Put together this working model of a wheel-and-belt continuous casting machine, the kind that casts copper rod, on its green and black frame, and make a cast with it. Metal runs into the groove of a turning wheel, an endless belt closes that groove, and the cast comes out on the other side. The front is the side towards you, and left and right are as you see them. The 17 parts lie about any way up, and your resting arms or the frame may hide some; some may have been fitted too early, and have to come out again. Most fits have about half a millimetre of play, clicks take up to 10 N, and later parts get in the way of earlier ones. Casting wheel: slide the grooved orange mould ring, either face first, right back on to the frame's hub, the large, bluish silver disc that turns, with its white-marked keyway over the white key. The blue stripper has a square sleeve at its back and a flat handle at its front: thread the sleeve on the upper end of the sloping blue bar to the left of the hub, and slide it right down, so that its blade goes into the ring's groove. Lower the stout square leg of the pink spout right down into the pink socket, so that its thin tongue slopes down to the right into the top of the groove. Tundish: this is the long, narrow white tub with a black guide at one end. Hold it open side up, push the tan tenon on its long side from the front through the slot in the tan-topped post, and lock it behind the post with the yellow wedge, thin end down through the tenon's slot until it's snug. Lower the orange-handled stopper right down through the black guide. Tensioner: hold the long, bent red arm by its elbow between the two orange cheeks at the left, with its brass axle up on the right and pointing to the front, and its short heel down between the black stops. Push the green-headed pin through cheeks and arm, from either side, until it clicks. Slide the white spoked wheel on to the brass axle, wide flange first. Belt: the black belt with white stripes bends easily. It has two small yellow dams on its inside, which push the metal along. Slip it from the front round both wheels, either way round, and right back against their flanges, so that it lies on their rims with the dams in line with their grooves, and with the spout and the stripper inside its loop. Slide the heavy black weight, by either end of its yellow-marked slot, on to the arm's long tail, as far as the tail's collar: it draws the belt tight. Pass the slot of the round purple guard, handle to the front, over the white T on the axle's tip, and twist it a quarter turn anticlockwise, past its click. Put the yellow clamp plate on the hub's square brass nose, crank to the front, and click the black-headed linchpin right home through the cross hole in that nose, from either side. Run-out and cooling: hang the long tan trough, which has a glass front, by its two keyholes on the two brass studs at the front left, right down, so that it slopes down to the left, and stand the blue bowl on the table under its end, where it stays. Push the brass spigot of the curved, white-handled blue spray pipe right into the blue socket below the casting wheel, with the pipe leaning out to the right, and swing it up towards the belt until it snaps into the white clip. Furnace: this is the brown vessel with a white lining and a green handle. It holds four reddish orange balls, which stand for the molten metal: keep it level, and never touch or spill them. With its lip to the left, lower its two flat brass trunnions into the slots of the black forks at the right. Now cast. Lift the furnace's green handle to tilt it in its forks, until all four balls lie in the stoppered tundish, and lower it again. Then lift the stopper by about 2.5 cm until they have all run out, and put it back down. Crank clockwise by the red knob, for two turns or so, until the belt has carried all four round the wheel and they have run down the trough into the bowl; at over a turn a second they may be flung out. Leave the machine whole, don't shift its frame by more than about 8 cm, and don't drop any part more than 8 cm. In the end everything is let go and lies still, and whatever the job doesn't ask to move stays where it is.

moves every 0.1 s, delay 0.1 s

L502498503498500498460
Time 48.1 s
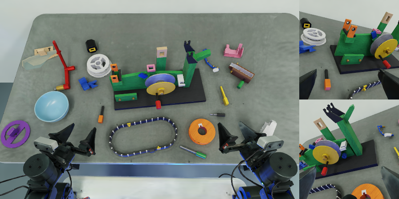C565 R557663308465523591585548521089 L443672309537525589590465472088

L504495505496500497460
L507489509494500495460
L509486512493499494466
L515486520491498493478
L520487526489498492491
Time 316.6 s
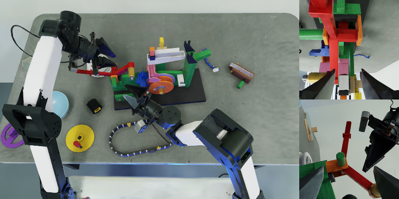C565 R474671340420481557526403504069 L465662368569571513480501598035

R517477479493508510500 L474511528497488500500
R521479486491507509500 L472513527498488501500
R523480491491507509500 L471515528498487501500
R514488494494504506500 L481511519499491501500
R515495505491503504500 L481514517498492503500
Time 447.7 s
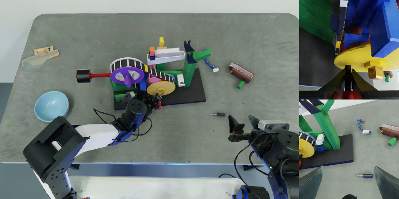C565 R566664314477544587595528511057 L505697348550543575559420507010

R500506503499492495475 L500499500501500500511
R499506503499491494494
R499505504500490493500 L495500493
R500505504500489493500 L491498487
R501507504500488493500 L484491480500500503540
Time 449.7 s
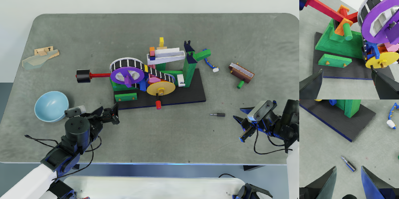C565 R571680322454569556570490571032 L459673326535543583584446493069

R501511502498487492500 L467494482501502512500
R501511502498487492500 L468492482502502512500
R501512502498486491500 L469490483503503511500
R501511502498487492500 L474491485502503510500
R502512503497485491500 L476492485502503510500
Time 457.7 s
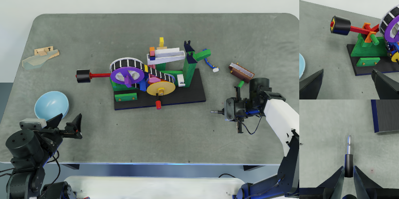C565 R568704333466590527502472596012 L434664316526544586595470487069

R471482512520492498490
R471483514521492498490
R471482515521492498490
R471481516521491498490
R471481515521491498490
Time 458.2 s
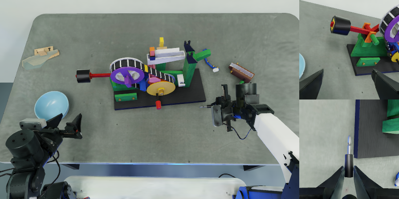C565 R555698338467581548487445583012 L434664316526544586595470487069

R470481515522491498490
R470480514522491498490
R470479515522491498490
R470478514523491498490
R470477514523491498490
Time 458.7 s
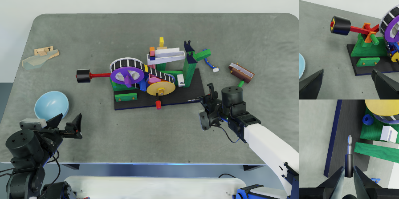C565 R543692344463565566473424559012 L434664316526544586595470487069

R470477514523490498490
R471478513522491498490
R480483508515494499490
R482484507513495499490
R482486506512495499490
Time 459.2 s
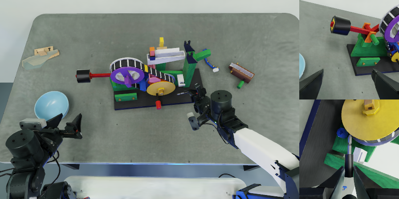C565 R533686348459549577463414535012 L434664316526544586595470487069

R481487505512494500490
R484487505511495500490
R486488504509496500490
R488488503508496500490
R491490502506497501490
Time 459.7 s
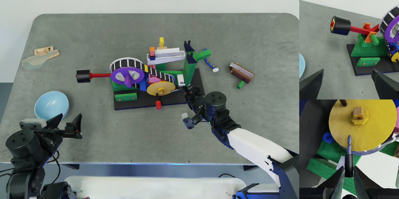C565 R528683350455540580459411522012 L434664316526544586595470487069

R491492501505498502490
R489495500504498502490
R488496500503498501490
R490495500503498501490
R493494500502499502490
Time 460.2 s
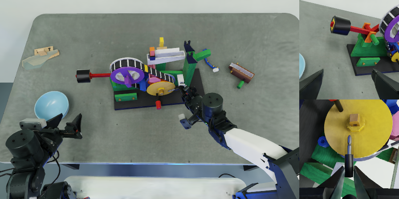C565 R525683350454538580458411518012 L434664316526544586595470487069

R495493501502499502490
R496493501
R496493500
R496494500
R496494500
R496494500
R496495500
R496495500
R497495500
R497495501
R497495501
R497495500
R497496500
R497496500
R498496500
R498496500
R497496500
R497496500
R498496500
R498496500
R498496500
R498496500
R498496500
R498497500
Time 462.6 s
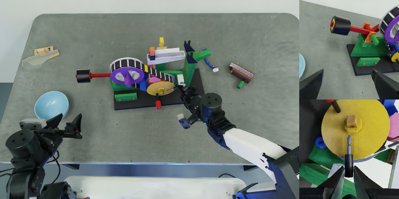C565 R524682351453536581459410517012 L434664316526544586595470487069

R498498500
R498499500
hold
R497500499500499502490
R495501499
R494502498499499503490
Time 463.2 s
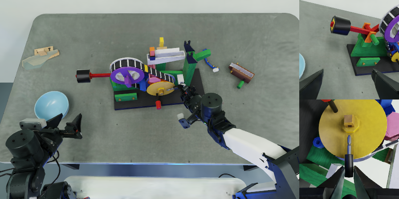C565 R523682351453535581460410516012 L434664316526544586595470487069

R494502498499499503490
R494503498499499503490
R494503498
R496502499
R498501500
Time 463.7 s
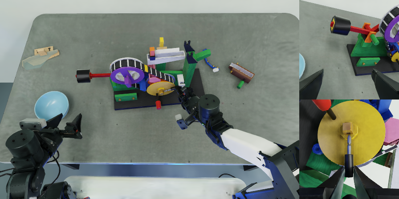C565 R521683350451534580463409517012 L434664316526544586595470487069

hold
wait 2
R497501499
R495502499
R494502499
R492503499
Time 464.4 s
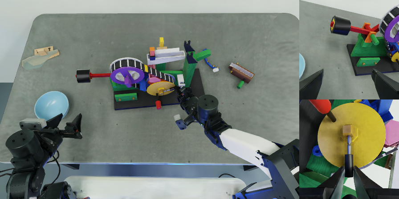C565 R520683350451534580463409517012 L434664316526544586595470487069

R492502498
R491502498
R490502497
R490502497
R492501497
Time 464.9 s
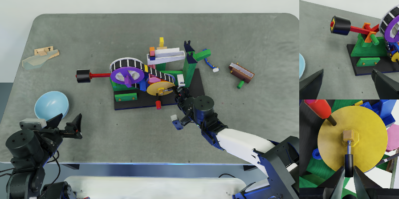C565 R518684350453534581463409517012 L434664316526544586595470487069

R494501497
R495500497
R495500497
R495500497
R495500497
R496500497
R496500497
R495500497
R495500498
R496500497
R496500497
R495500498
R495500498
R495500497
R496500497
R496500497
R496500497
R496500498
R496500498
R496500497
R496500497
R496500498
R496500498
R496500497
R491503494499496501490
R487505492498494501490
R488504493498494501490
R487505491497493501490
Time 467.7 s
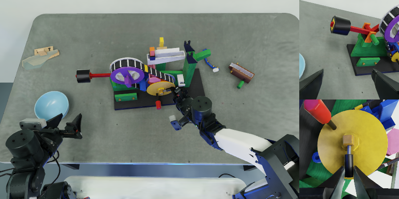C565 R517685350452534581463409517012 L434664316526544586595470487069

R486506489497493501490
R485507488496492501490
R483508486496491501490
R482509485496490501490
R481509483495489501490
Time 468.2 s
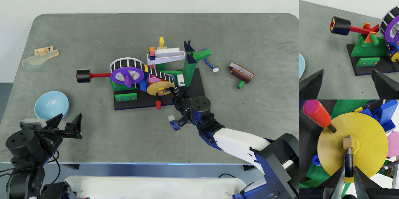C565 R516685350451534580464408517012 L434664316526544586595470487069

R481509483495488501490
R482509483495489500490
R482509483495489500490
R482509483495489500490
R482509483496489501490
R482509483496489501490
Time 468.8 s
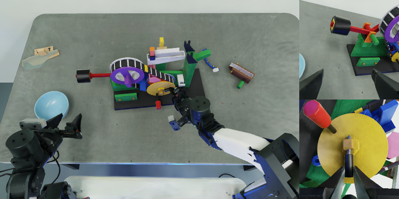C565 R516685350451535580464408517012 L434664316526544586595470487069

R482508483496489501490
R482509483495489500490
R482509483495489500490
R482509483495489500490
R482509483495489500490
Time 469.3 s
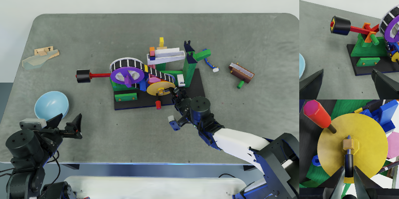C565 R516685350451534580464408517012 L434664316526544586595470487069

R485507486496491500490
R488505489497493501490
R490504491498494501490
R492503493498495501490
R494502494499496500490
R496501496499497500490
R498500498500499500490
R497500498
R497500498500499500515
R496500497500498501515
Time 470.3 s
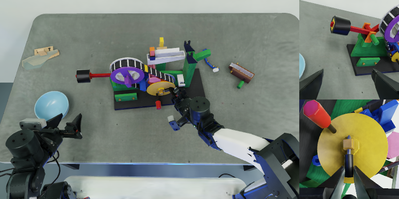C565 R516685350452534581464408517013 L434664316526544586595470487069

R497500497500498501512
hold
R502501501
R502501501
hold
R502501501
R502501501
R502501501
R502501501
R502501501
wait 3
R505498493 L497503502498500502460
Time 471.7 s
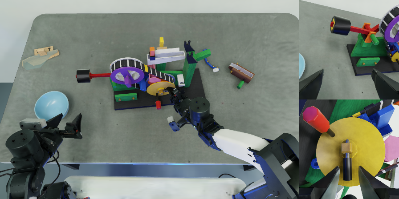C565 R515685349450534580464408516025 L434664316526544586595470487069

R509495486 L495506504497500504460
R514491481498502503540 L492510506494500507467
R517490480496504506540 L490512507493500509487
R519491483493507512531 L485516508490500511500
R519493486491509515512 L483519509489500513500
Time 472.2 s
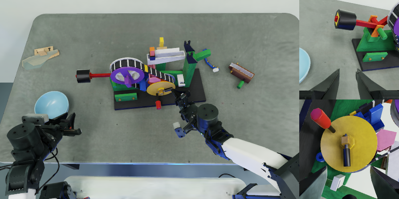C565 R521681341450533580472406521066 L431669318522555581597478489023

R519494488490510517500 L481521511487500515500
R518494489490511518500 L480523511486500516500
R517495491490511519500 L479523512485501516500
R517495491490511519500 L479524511485501516500
R517495491490511519500 L480524512486501516500
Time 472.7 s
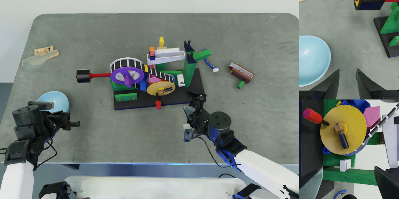C565 R529678335455531584504407536069 L422680324507575566600499492023

R517494491491511519500 L480525512486501516500
R517495491491511518500 L483522512489501513500
R517494491490510518500 L485519511491501511500
R517494491490510519500 L491516511495501507500
R517495491490510519500 L495514511499500503500
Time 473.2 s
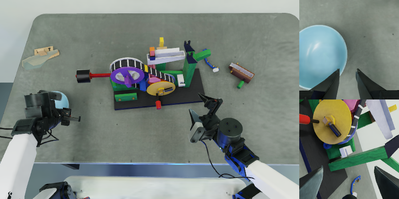C565 R537675331460530587536418545069 L415690329493586551598515489023

R517496490490511519500 L498508507
R516495490490511519500 L499504503
R517495491490511518500
R518495491490510518500 L500502499
R517494491491510518500 L500502499
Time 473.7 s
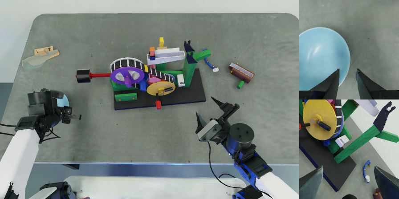C565 R544673327466532589565440547069 L415692331492585552598516489023

R516492490491510519500 L500502499
R515492490491510519500 L500502499
R515492490491510519500 L499502499
R515493490491509519500 L500502500
R515493489491509519500
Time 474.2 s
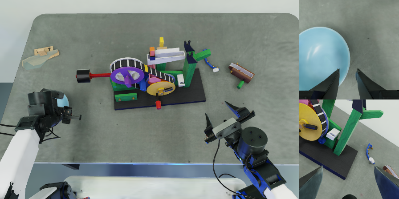C565 R552670322472535589586468540069 L415692331492585552598516489023

R515492489491509519500
R515492489491509519500
R515492489491509519500
R513493489491509518500
R507495492494505512500
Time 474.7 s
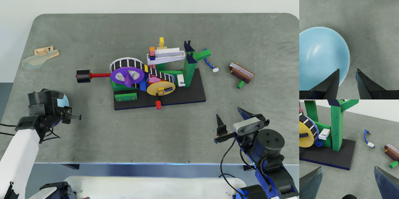C565 R560667318476540588596500526069 L415692331492585552598516489023

R507495493495505511500
R507494493496505510500
R508493494497505510500
R504495495498502507500
R503494496498502506500
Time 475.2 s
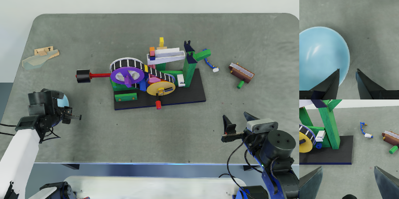C565 R563666316477543587597517517069 L415692331492585552598516489023

R503493495498502506500
R505493495498503507500
R502495496499501504500
R501495497500501504500
R502494496500502504500
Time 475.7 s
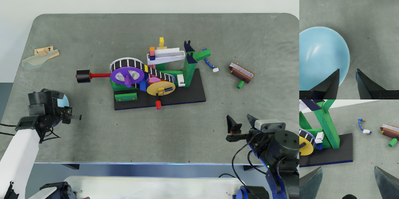C565 R565665314477545586596526512069 L415692331492585552598516489023

R502494497
R500495498
R499496499
R499496499
R499496499
R499496499
R499496499
R499496499
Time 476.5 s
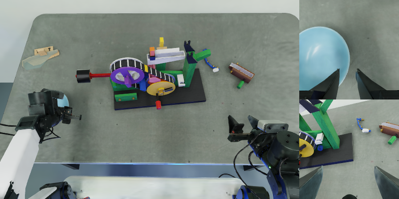C565 R566664314478545587595529510069 L415692331492585552598516489023

R499497500
R500498500
hold
hold
hold
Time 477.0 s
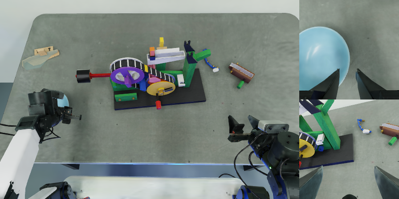C565 R566664313477544587595529510069 L415692331492585552598516489023

hold
L500506505
L500512509499500500500
L500509508
L499508507
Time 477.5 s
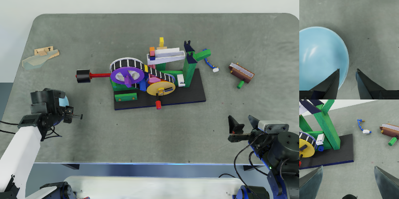C565 R566664313477544587595528511069 L415696333492586551598516488023

L499508508
L499510508
L499508507
L499506505
L499505504
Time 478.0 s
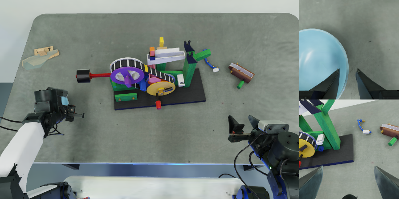C565 R566664313477544587595528511069 L415700335492586551598516488023

L499505504
L499506505
L499505504
L499503502500500500476
L499501501500500500476
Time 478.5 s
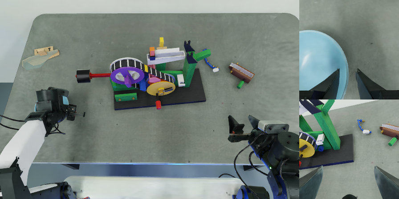C565 R566664313477544587595528511069 L414702337492586551598516488011

L499500500500500500489
hold
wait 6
L501493500
L501485500
L512481500500504500497
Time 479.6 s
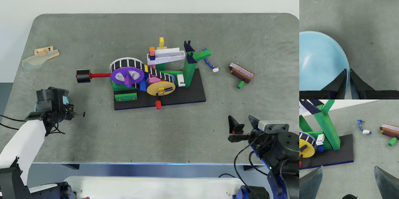C565 R566664313477544587595528511069 L414700337492586550598516488004

L524481502501507500497
L534487500500510500497
L537491500500510500497
L534493500501509500497
L534494500501509501497
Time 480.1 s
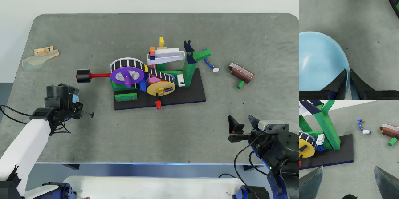C565 R566664313477544587595528511069 L429696336501587550595514473004

L535494501501510501497
L537495501501510500497
L536498501502510500497
L534499501502509500497
L529499502502508500497
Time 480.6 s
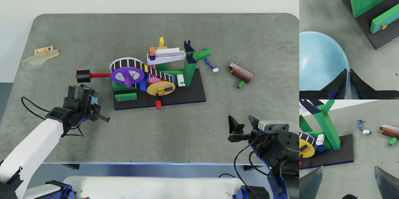C565 R566664313477544587595528511069 L447695334510587549589514456004

L518498503502504501497
L514497504502503501497
L514497504502503500497
L514497503502504500497
L512497503502503500497
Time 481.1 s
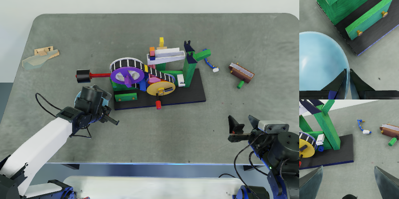C565 R566664313477544587595528511069 L454696334514587548585514449004

L510497503502502500497
L506500504
L502502505
L500504505
L500506503
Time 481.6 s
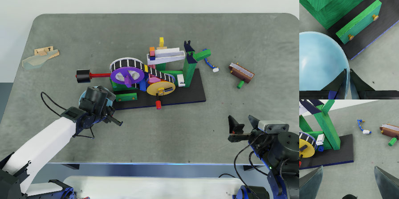C565 R566664313477544587595528511069 L457698334515586548584514448004

L500503503
L499500503
L499498503
L499498502
L499498503
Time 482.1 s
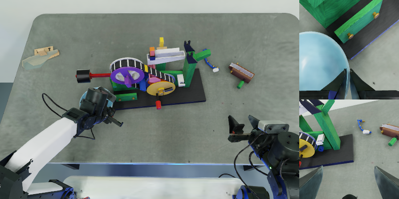C565 R566664313477544587595528511069 L457699334515587548584514448004

L499498503
L500498502
L500498502
L499498503
L499498503
L500498503
L500498502
L499498502
L499498503
L499498503
L500498502
L500498502
L499498503
L499498503
L500498503
L500498502
L499498503
L499498503
L500498503
L500498502
L499501502503500501497
L499504502503500502497
L500504503504500502497
L500503504503500502497
L500504504
L500503503
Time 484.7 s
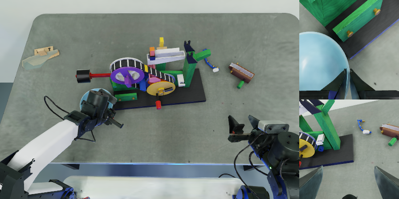C565 R566664313477544587595528511069 L457701334514586550584517448004

L500501502
hold
hold
L500500501501500500514
L500500501501500500514
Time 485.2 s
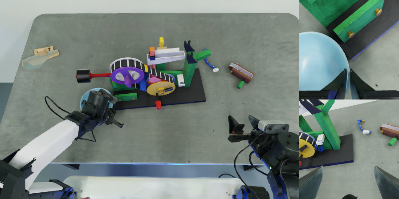C565 R566664313477544587595528511069 L457702334514585550584517448006

L500500501501500500510
hold
L499492496
L498485492
L497473492499499500533
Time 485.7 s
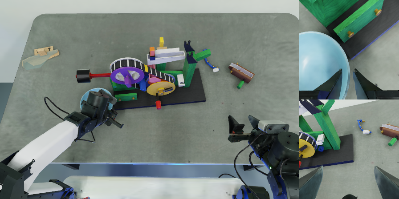C565 R566664313477544587595528511069 L457700333514585551584517448016

L497465496499498501533
L497454507498496500520
L496450514497494500500
L495447517496493500500
L493448515495492500500
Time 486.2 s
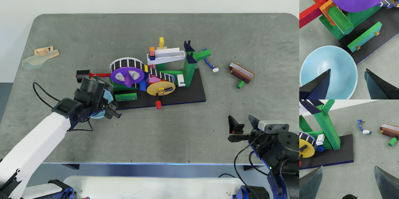C565 R566664313477544587595528511069 L457677338512585551586516452048

L486454521496491499500
L479461527498490498500
L477479530501491497500
L479491530504493496500
L480497532505494495500
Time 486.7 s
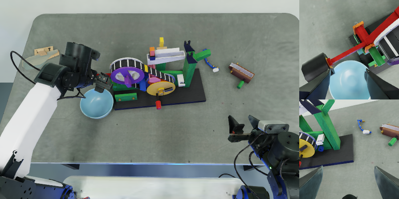C565 R566664313477544587595528511069 L448663351507585551593513466048

L488496524505497496500
L486495523506497497500
L482495526506497497500
L475495532507495497500
L484496522506497498500
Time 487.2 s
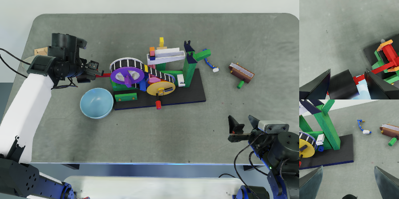C565 R566664313477544587595528511069 L439662363507581558596510474048

L483496520506498498500
L478496523507497498500
L471497527507495498500
L482495519506497499500
L481494518506498499500
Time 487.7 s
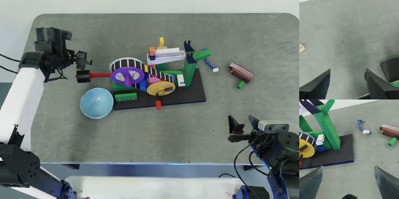C565 R566664313477544587595528511069 L428662373505576565598509482048

L475495520507498499500
L467496524508496499500
L479496517506498500500
L480495516506498500500
L474496517506497500500
